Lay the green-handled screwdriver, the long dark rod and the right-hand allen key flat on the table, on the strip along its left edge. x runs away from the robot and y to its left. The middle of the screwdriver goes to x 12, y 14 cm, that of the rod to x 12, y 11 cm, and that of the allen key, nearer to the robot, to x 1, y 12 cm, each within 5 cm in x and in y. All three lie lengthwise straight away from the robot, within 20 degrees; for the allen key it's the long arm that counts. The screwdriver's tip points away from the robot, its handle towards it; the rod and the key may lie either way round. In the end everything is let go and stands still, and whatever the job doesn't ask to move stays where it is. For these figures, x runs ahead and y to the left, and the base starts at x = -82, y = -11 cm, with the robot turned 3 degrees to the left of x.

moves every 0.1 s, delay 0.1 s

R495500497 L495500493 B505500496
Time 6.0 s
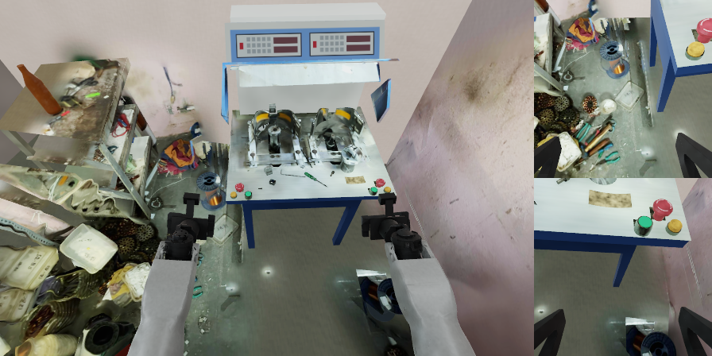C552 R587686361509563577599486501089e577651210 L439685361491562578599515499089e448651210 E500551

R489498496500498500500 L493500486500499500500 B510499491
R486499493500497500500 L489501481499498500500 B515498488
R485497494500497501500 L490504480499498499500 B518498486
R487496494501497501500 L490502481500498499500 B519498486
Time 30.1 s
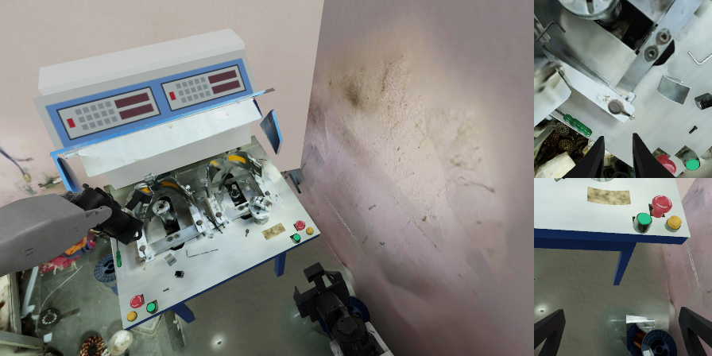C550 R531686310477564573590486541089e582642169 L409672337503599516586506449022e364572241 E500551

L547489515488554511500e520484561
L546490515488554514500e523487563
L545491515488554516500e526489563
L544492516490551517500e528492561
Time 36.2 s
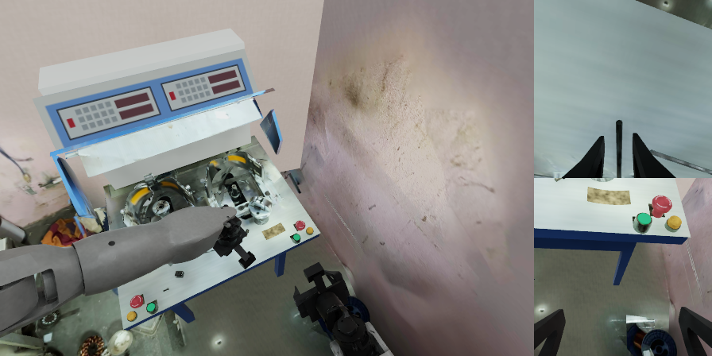C550 R531686310477564573590486541089e582642169 L469703341490599512428501430022e398604272 E500551

L500503500e503506497
L500504497
hold
hold
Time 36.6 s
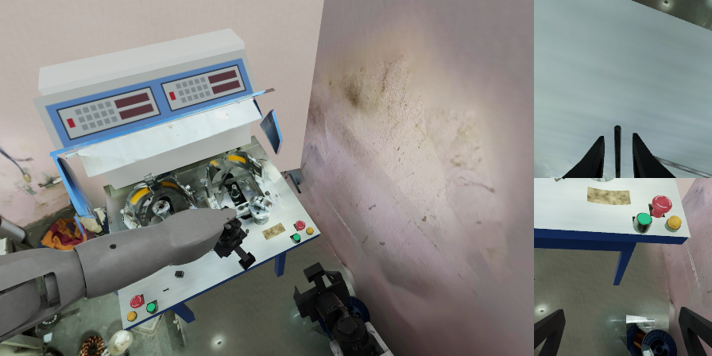C550 R531686310477564573590486541089e582642169 L469704341490599512428501430022e399605271 E500551

hold
L500499501500500500485
L500499501500500500485
L501499501500500500488
L501499500500500500495
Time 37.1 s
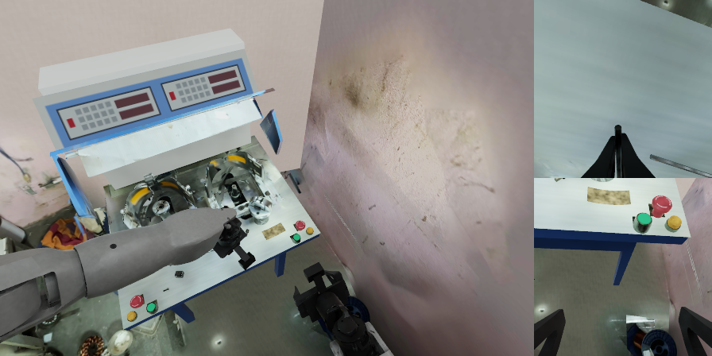C550 R531686310477564573590486541089e582642169 L469704341490599512428501430005e399605271 E500551

hold
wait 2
L499493500
L499488500
L499476499
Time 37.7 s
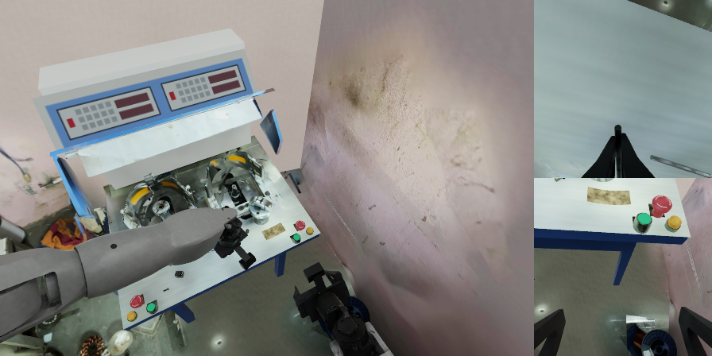C550 R531686310477564573590486541089e582642169 L470703340490599512428501431005e398604271 E500551

L497467501
L495477503
L496490505
L497499501
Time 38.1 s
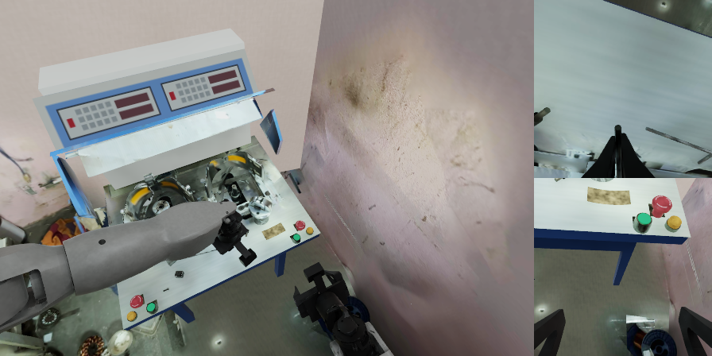C550 R531686310477564573590486541089e582642169 L470694342491599513428502431005e396601271 E500551

L498500499
L498501499
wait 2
L495487497
L491475494
L474469485
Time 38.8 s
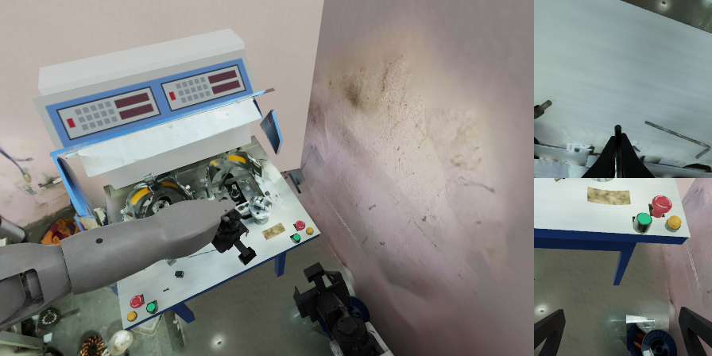C550 R531686310477564573590486541089e582642169 L469692338490599511427500431005e393599270 E500551

L475479491
L465480487
L474486490
L470487484500502500496
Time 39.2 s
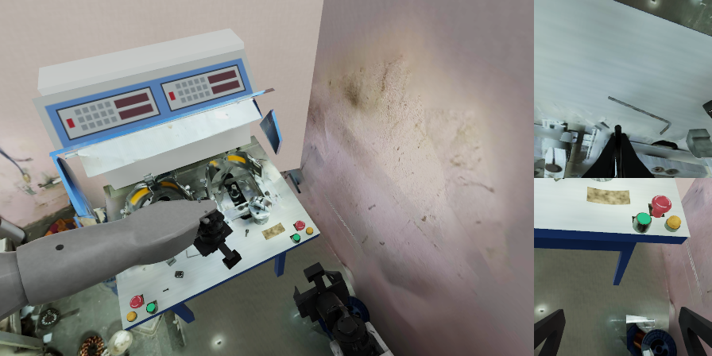C550 R531686310477564573590486541089e582642169 L459684332490599511428501431005e384593263 E500551

L469492489
L459491483
L465493486
L454495483500501501496
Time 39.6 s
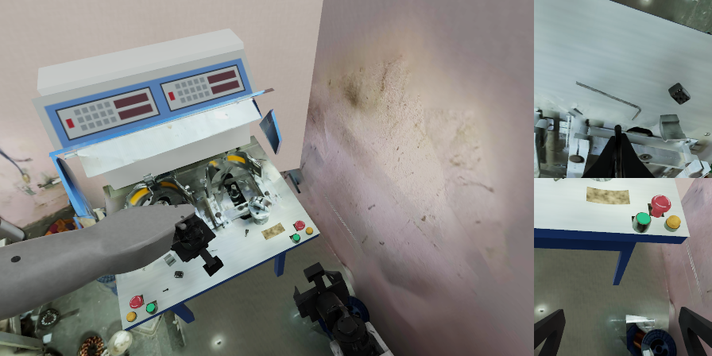C550 R531686310477564573590486541089e582642169 L446680327490599512427501432005e376587255 E500551

L465498488
L456498485500502500496
L466499489
L451503488500503501496e484485470
